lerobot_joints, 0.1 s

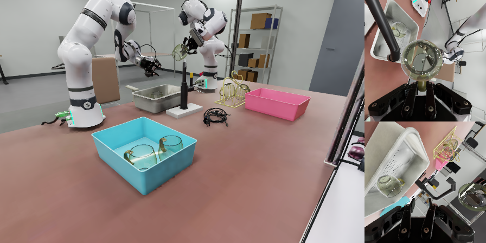R joints 85 37 43 -108 -73 66 17, -38 -5 223, 97 3 -24, 15 70 70, 44. L joints -6 -51 -39 -156 -69 73 45, 7 175 339, -70 -36 -62, -58 -24 78, 17. Camera 990 -823 429, -64 65 -40, 71 70 1
{"right_j1.pos": 84.6, "right_j2.pos": 37.1, "right_j3.pos": 42.6, "right_j4.pos": -107.7, "right_j5.pos": -73.0, "right_j6.pos": 66.4, "right_j7.pos": 17.2, "right_grip.pos": 50, "left_j1.pos": -6.0, "left_j2.pos": -50.8, "left_j3.pos": -39.1, "left_j4.pos": -155.6, "left_j5.pos": -68.7, "left_j6.pos": 72.8, "left_j7.pos": 45.4, "left_grip.pos": 20}

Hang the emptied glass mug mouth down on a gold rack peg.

{"right_j1.pos": 73.4, "right_j2.pos": 26.7, "right_j3.pos": 48.7, "right_j4.pos": -116.4, "right_j5.pos": -64.4, "right_j6.pos": 79.7, "right_j7.pos": 16.6, "right_grip.pos": 50, "left_j1.pos": -6.2, "left_j2.pos": -54.3, "left_j3.pos": -33.7, "left_j4.pos": -157.0, "left_j5.pos": -58.2, "left_j6.pos": 72.0, "left_j7.pos": 55.4, "left_grip.pos": 0}
